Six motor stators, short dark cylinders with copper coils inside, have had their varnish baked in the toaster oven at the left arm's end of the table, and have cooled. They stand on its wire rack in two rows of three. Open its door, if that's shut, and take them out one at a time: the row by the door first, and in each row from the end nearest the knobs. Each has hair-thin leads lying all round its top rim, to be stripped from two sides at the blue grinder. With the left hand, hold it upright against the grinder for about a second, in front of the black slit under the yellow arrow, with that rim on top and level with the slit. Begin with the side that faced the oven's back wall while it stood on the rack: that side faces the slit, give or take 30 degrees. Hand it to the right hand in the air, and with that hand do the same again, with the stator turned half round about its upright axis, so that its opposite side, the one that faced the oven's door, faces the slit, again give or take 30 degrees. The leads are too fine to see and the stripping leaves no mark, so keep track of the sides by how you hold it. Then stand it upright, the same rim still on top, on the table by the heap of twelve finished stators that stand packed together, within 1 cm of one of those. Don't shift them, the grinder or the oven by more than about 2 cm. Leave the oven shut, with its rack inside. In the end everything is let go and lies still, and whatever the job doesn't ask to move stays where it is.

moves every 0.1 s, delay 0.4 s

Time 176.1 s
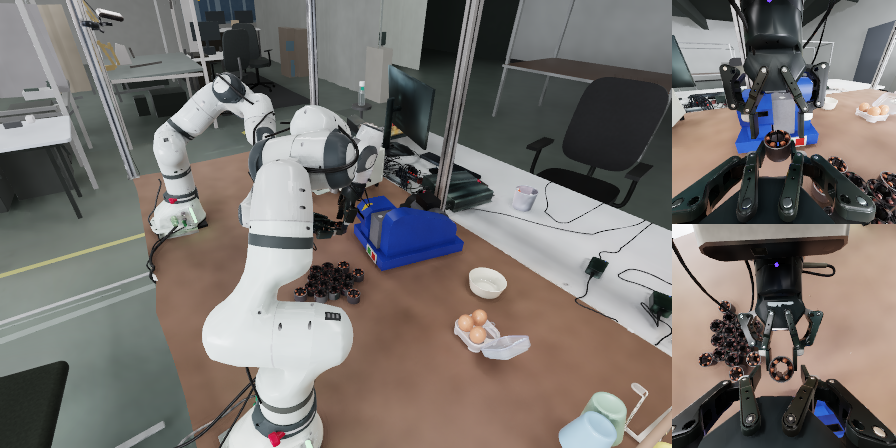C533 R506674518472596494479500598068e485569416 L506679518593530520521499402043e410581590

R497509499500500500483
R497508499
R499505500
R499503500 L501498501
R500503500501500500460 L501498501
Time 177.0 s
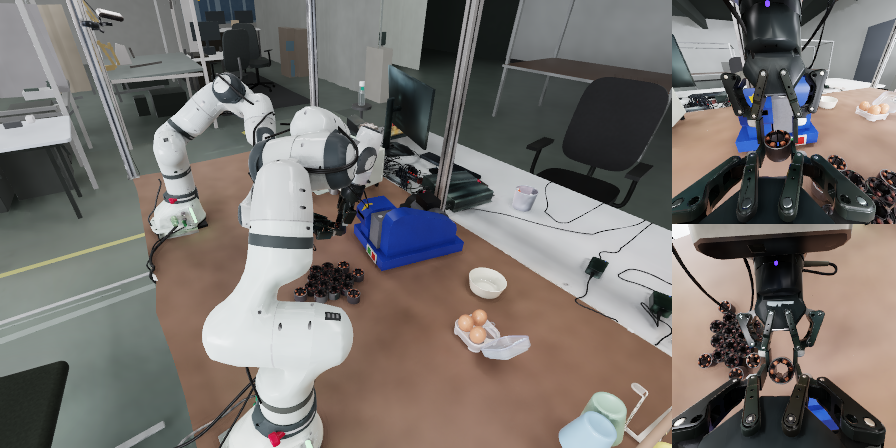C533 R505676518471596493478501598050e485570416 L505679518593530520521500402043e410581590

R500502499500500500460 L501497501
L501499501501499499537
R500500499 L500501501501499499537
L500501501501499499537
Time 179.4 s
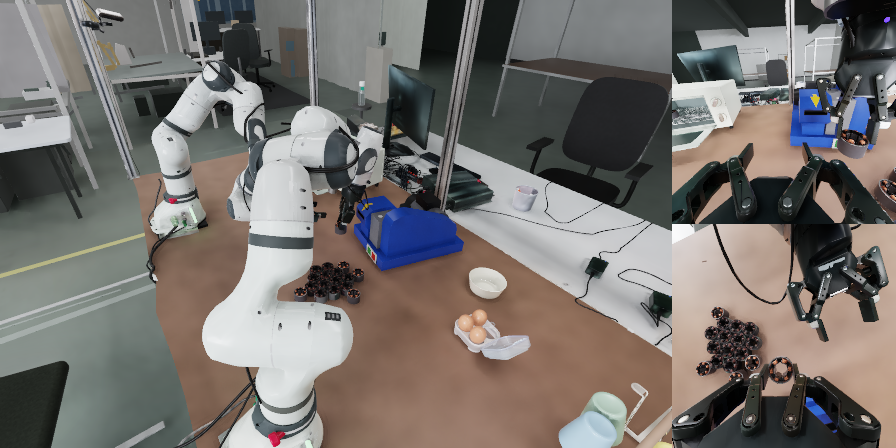C533 R506676519471596496492501600043e485569416 L488676549584528546547503412081e401571596

R497500503501528500490 L478505549496496501500e474482517
R498500503501529500490 L478505547496496500500e474484517
R498500503501529500490 L479505547495496500500
R498500503501529500490 L479506545495497500500
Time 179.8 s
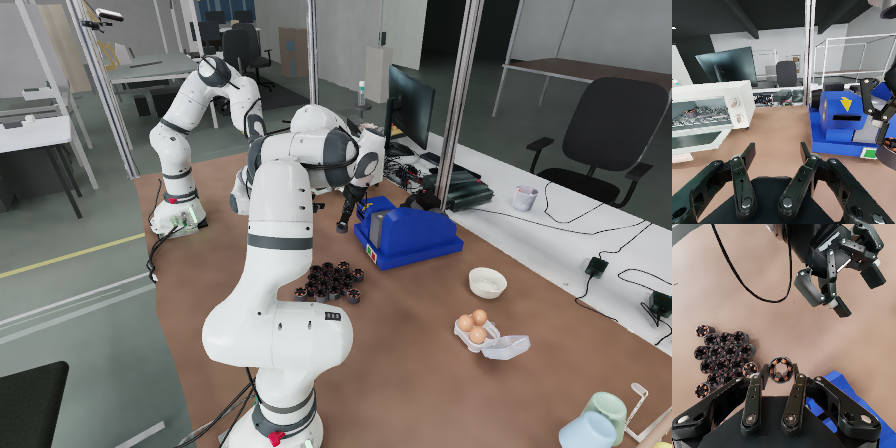C533 R507676521471596504520501598043e484567414 L485675564581527552553503415075e396567601

R499500503501528500490 L481506545495498499500
R499500503502528499490 L481505544496499499495e473486515
R499500503502528499490 L481505544496499499495e474488515
R499500503501528499490 L481506543496498499494
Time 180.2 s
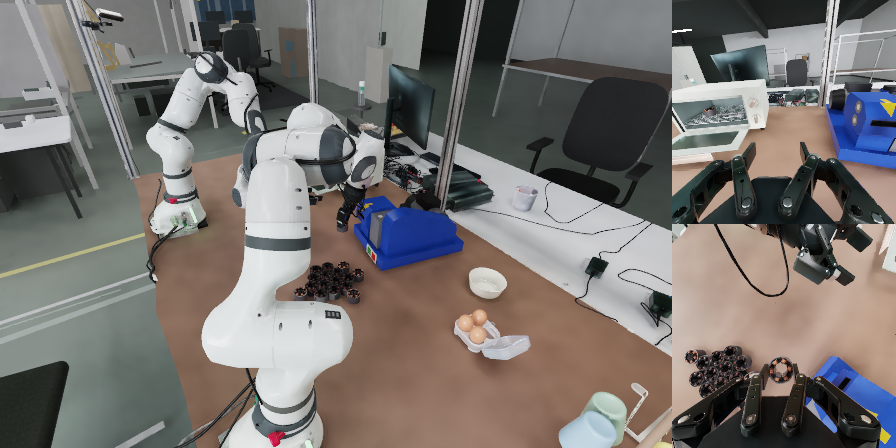C533 R508676523474596512547502588043e483565412 L482675580577528558560504420074e391564606

R498500503501528500490 L481506543496498499500
R499499504501528500490 L482506542496498499500
R500499504502529500490 L482505542496499498500e474490512
R500499504502529500490 L482505543496499498500e474491513
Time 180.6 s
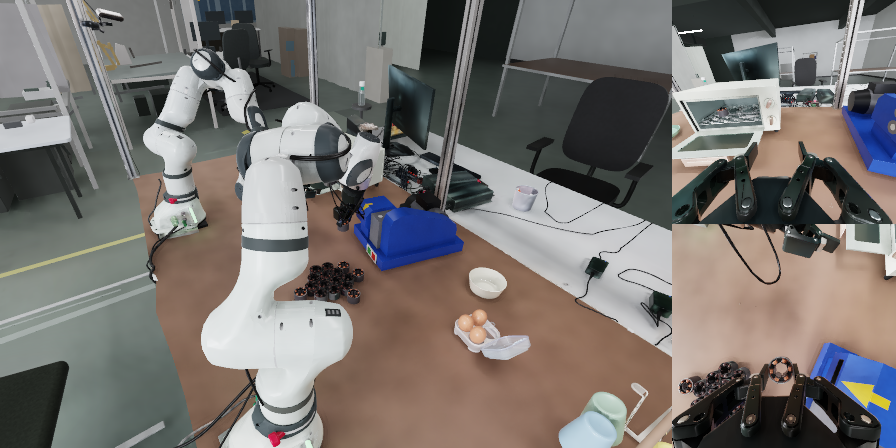C533 R508676524479596519571501571043e480564411 L479676595573528562564504423069e385562611

R500499503502528500490 L481507544496498499500
R500498503501528499490 L480508543495498499495
R500498503501528499490 L481507541495498499495
R501498504501528499490 L482506541496498499488e476494510
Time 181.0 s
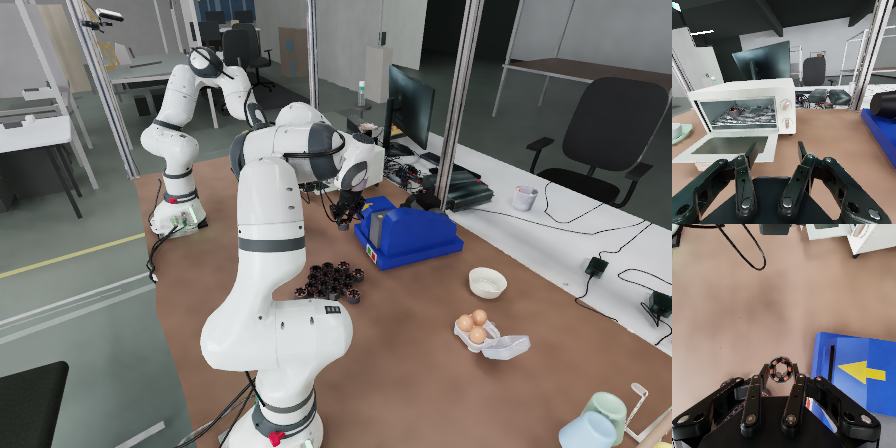C533 R509677526486596524588501547043e478563410 L477676609570527566568504427068e380561615

R502499504501527498490 L481506541496498498493e476495511
R504500504501527497490 L481507541496498499494
R506502505500527496490 L481510541496498499500
R507503506500527496490 L482510541496498499500
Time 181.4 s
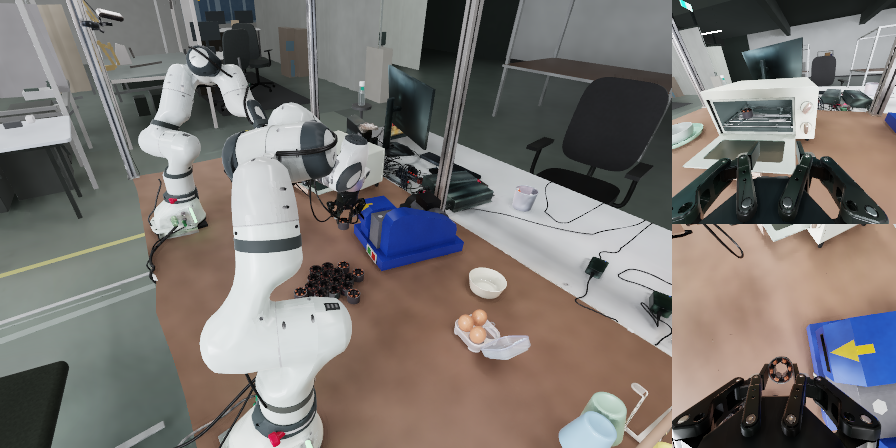C533 R509676527493596528598502519043e474563410 L474676624566528570572504431063e374560620

R508504508500526495490 L484509541496498499500
R508505509500526495490 L489508541495498499500e482499510
R508504510500526494490 L492507542495498498500e483501511
R508503511500526494490 L497509543495498499500
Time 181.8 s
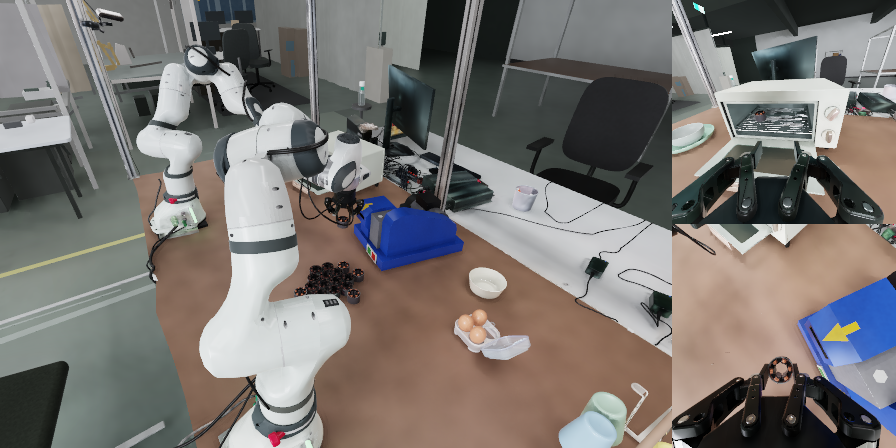C533 R508675528499596529599504490043e470562410 L470676638562527574576503435056e369560624

R509502513500526494490 L501512543495499499500
R508501514499526494490 L508516540495500499500
R508501513499526495490 L514519538495501500500
R508501513499526495490 L519523536495502500500
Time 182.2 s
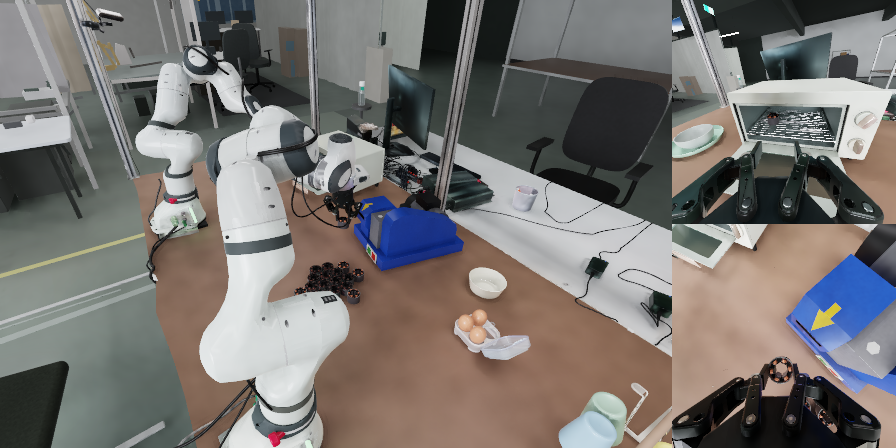C533 R509676528506596527592504462043e466564411 L467676652558526577579503439056e365560627

R508501513499525494490 L523527532494503501500
R508500511498518494490 L519527521494503501500
R511500512498514494490 L519527516495503501500e509521518
R515500512499511494490 L519526511495504501500e511518513
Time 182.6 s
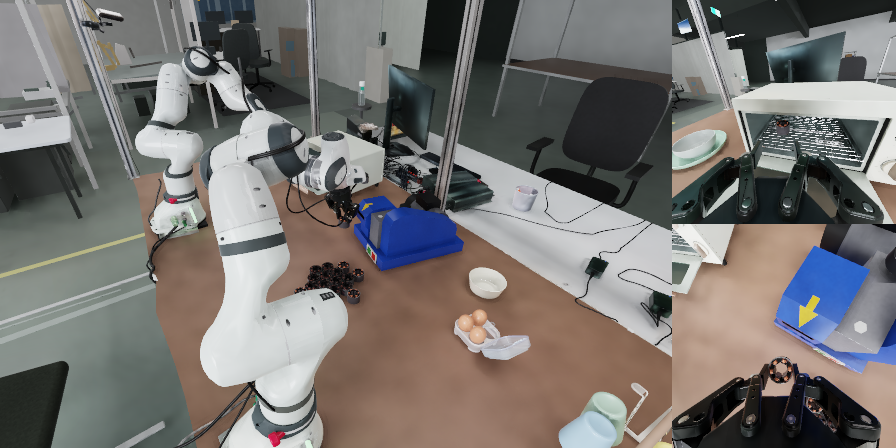C533 R510676530514596523578504437043e461567413 L469676667557525578581502441056e363562630

R517500511499510494490 L519523508496505501500
R516500511499509494490 L517521507496505501500
R512501509499506495490 L511519503496504501500
R512501510499504495490 L508519502496503501500
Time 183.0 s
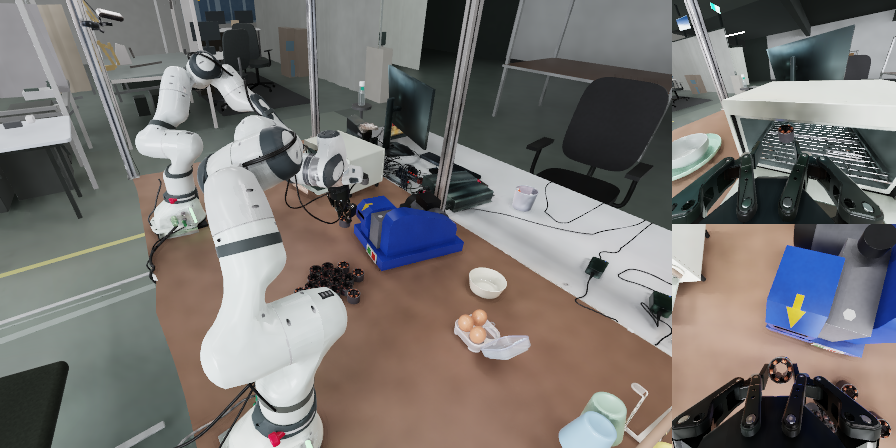C533 R511677531518597519563503422043e458571415 L474679676556526578581502441056e364567635

R513501510499503495490 L507520501496503501500e508508504
R514501509499502496490 L507520501496504501500e509507503
R514501509499502496490 L508520501496504501500
R513501509499502496490 L508518501496504500500
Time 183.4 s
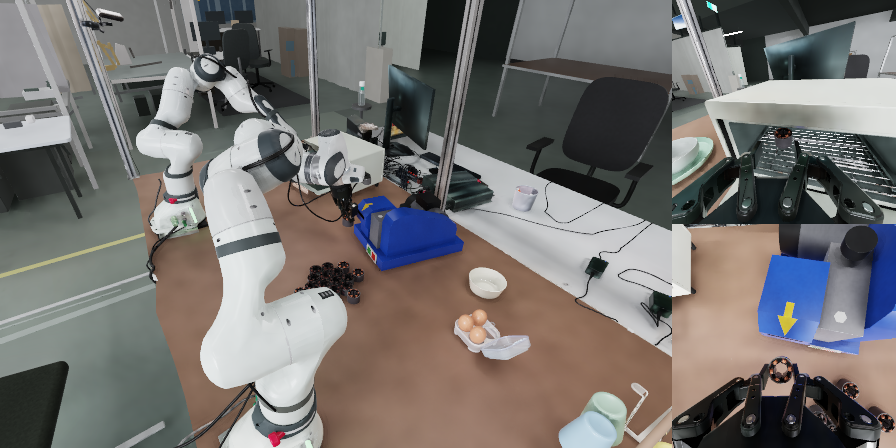C533 R513677532521596517555503417043e458573417 L479680680557526578580502440056e367569636

R512501510499503496490 L507518501495503500500
R509502509499502496490 L505518499495503500500
R507502509499501496490 L503519497495503500500
R506502508499500496490 L501519495495503500500e504505502
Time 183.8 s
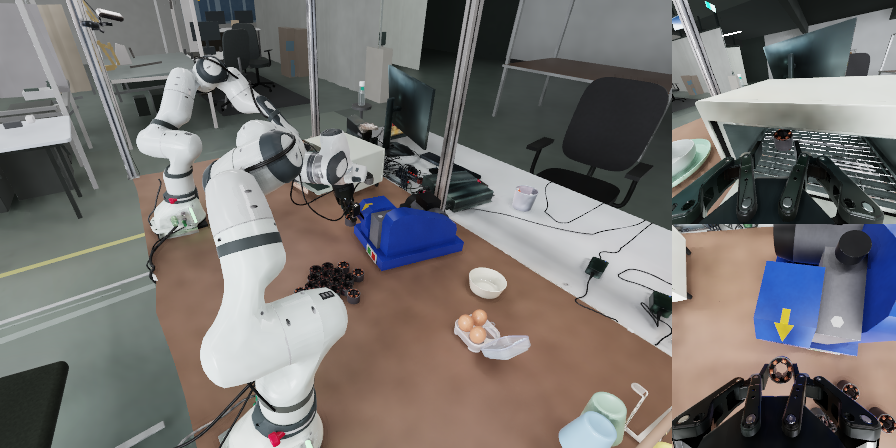C533 R516677533521596516552502415043e459575418 L481681682557526578580503440056e368570636

R505502507499499496490 L500518494496503501500e504504502
R504501507499499496490 L500517493496503500500
R504501506499499496490 L500516493495503500500
R504501505499499496490 L500513495496503499500
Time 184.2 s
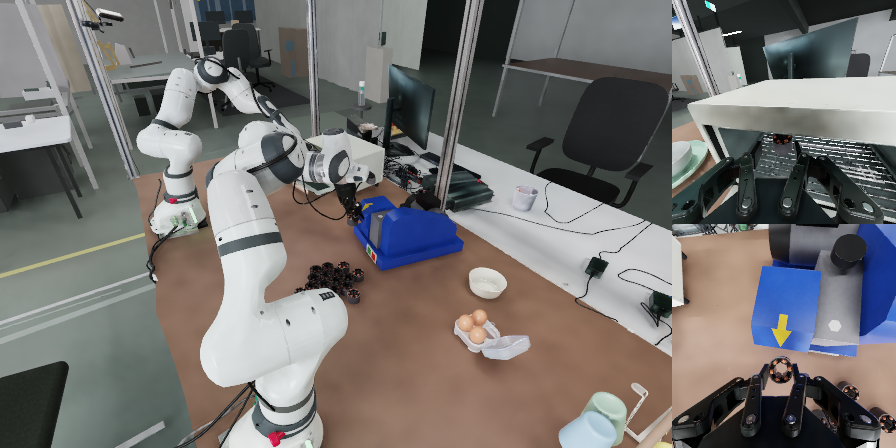C533 R518677534522596515550502414043e459576419 L482681684558526578580502440056e369571637

R504501503499500497490 L499509498497501499500
R503501501 L500505500
L501502499
hold
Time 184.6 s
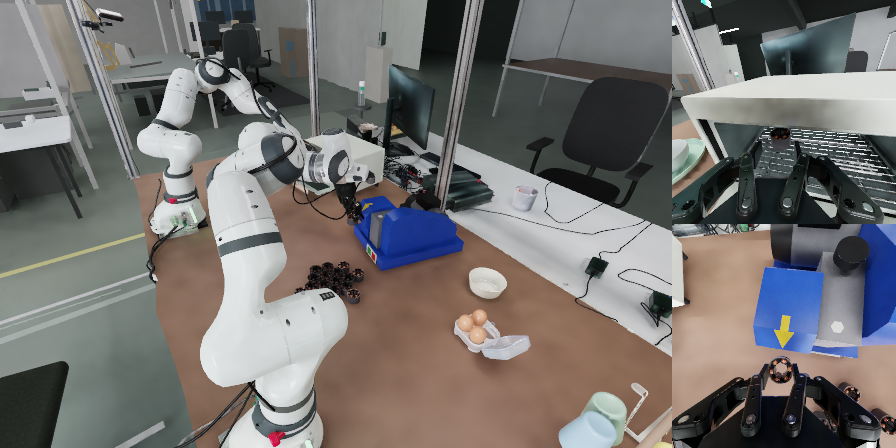C533 R518677535523596515551502414043e459577420 L482684683559528576579502438056e370572637

R500498499
R499498499
R499499499
R498499499
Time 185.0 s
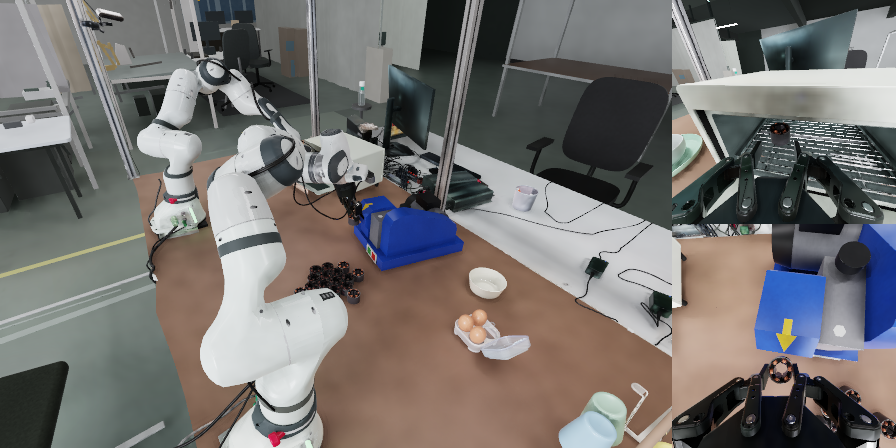C533 R519677536525596514551500414043e459579421 L482686683559529575578500438056e370573637

R498499499
R498499499
R498499499
R499499499
R499499499
R499499499
R499499499
R499499499
R499499499
R499499499
R499500499
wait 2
R499501499
R499501499
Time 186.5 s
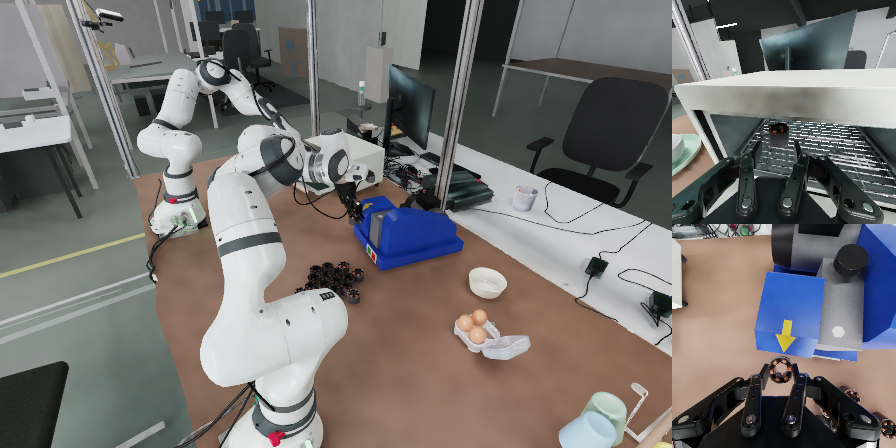C533 R519677536525596514550500414043e459578421 L482686682559529575578500438056e370573637

R502501500
R505501501
R506501501
R508501502
R509501503
R507500504
R505500505
R504499505
R504499505
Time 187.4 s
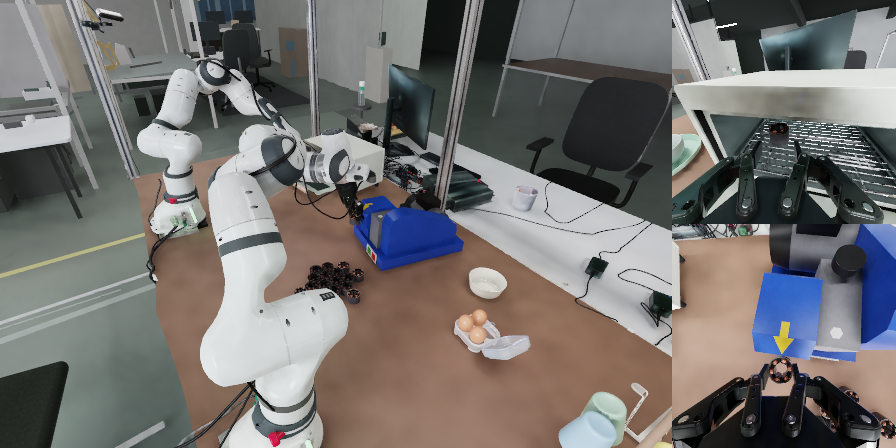C533 R520677535525596514550500413043e459578421 L482686682559529575578500438056e370573637

R504499505
R504499505
R504499505
R504499505
R504499505
R504500505
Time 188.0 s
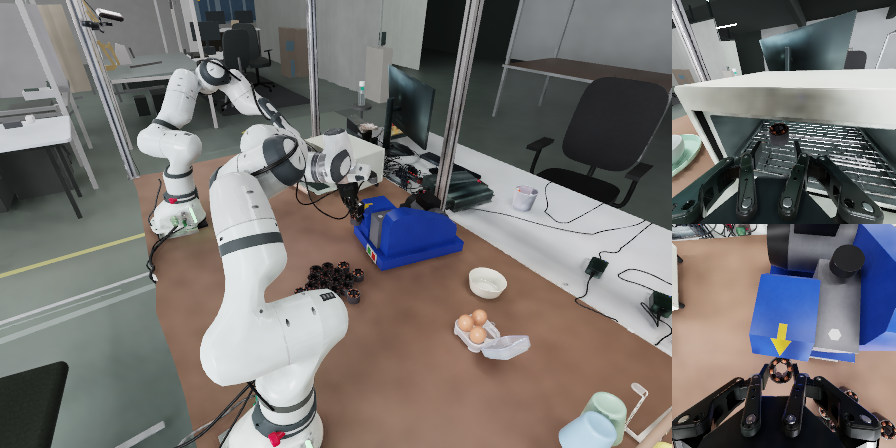C533 R521677535525596514549500413043e460578421 L482686682560529575578500438056e370573637

R504500505
R504500505
R504500505
R504500505
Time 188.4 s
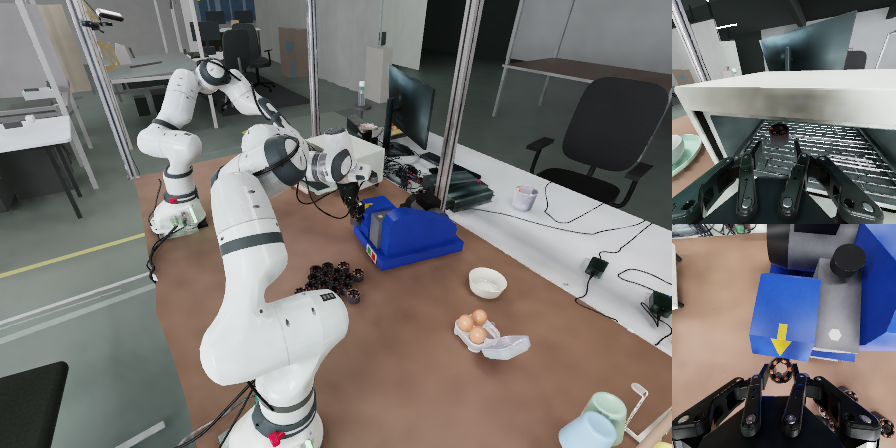C533 R521677535524596513549500413043e460578421 L482685682560529575578500438056e370573637

R504500505
R496500498
R489500491
R479501481501496498490 L503501505
R469502471501495499490 L507502511
R463505465501489500490 L510502515
R463506463500484500490 L514504519e508508503
R467508464500479500490 L516506520e510510503
R470510466500476501490 L518509518
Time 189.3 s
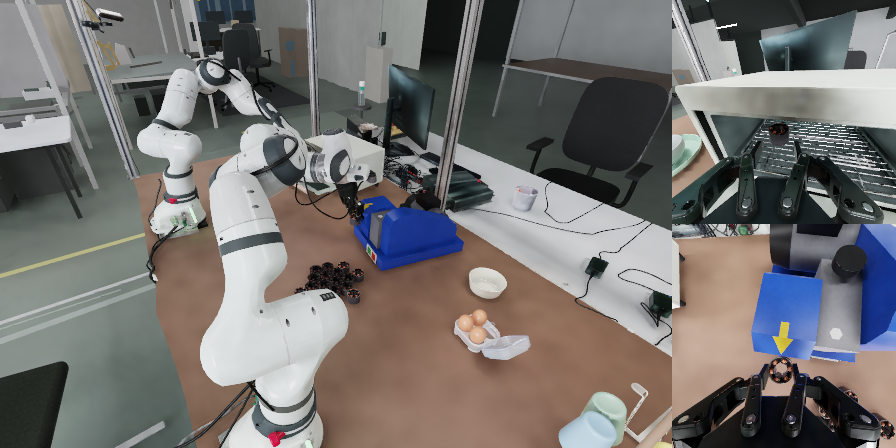C533 R519677535525596514551499414043e459577420 L482686682559529575578500438056e370573637

R471511468500475501490 L520511515498502501500
R471511469500474501490 L521512513498502501500
R471510470500474501490 L520515512498502501500
R471510471500473501490 L519517511498502501500
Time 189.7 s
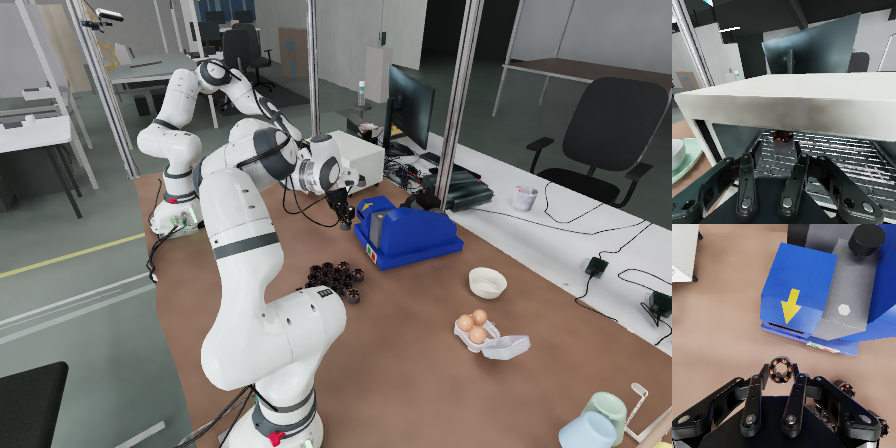C533 R510679529524595518565499424043e456571414 L483684687559527576579501439056e370573637

R472510471500473502490 L517519509498502501500e514516505
R474510472501474502490 L515520506498503502500e514515504
R476509473501475502490 L514520504498503502500
R477509473501476501490 L513519503498502501500
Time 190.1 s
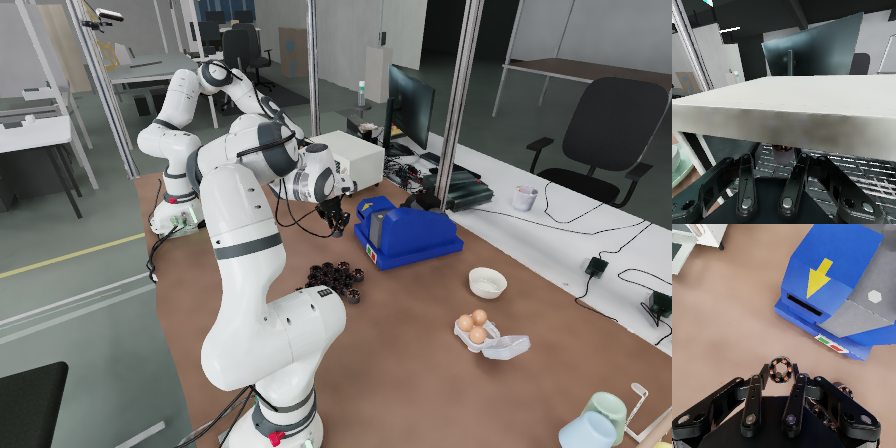C533 R501683523518596523583498444043e457565409 L486683690559527576579500439056e372574637

R484517475501483501490 L512517503
R491524477500489501490 L511516503
R497522481500495502490 L510514503
R501523483 L510513503
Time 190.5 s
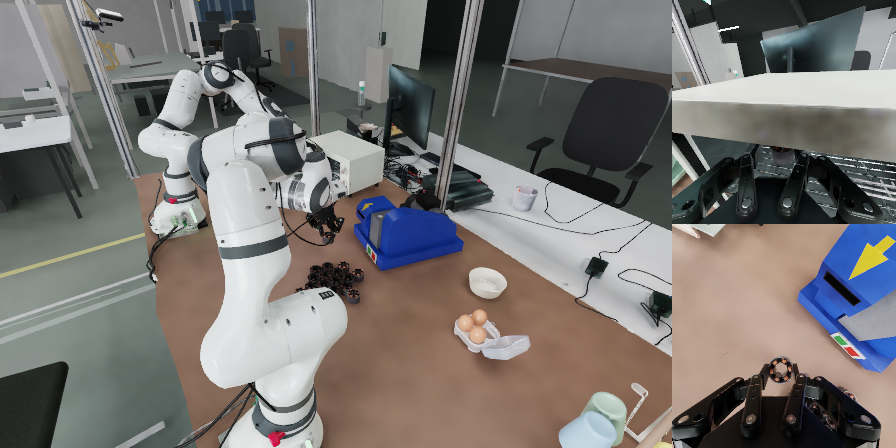C533 R494687518510596527595499469043e461561406 L487685691559528576579501439056e374575637

R503522485 L510512502
R504521486 L508508502e508506499
R504521486 L505504501e507502497
R504520487 L502500500
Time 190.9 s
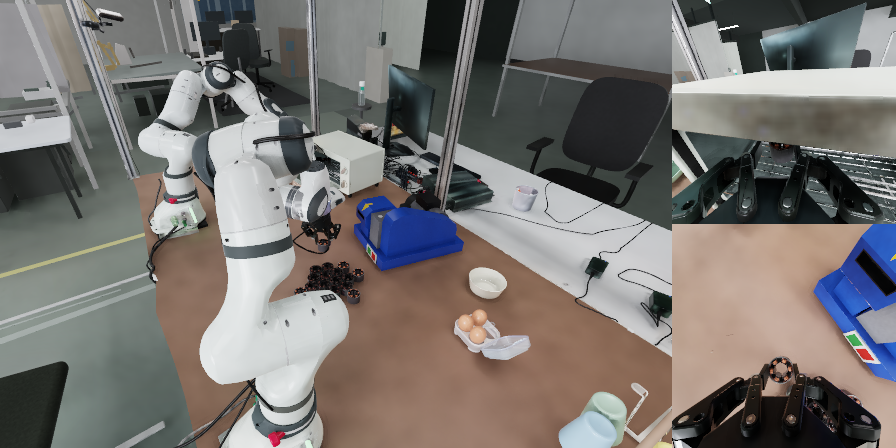C533 R490692513506596528598499482043e464560405 L487687691559529576579501439056e374576638

R504519488 L500497499
R504516490 L498497499
R504516490 L497497500
R504516490 L497497500
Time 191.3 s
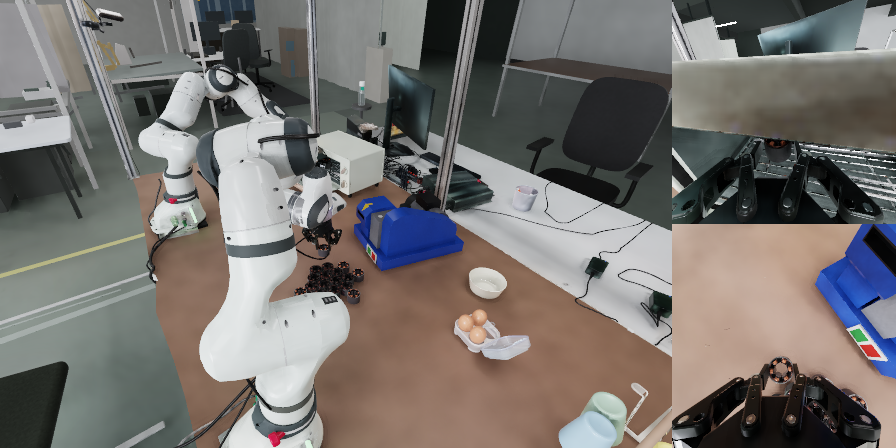C533 R491695510505596528599500483043e466560406 L490690692559530575578500438056e377579638

R504516489 L497497500
R504516489 L497497500
R504514490 L497497499
R504512491 L498497499
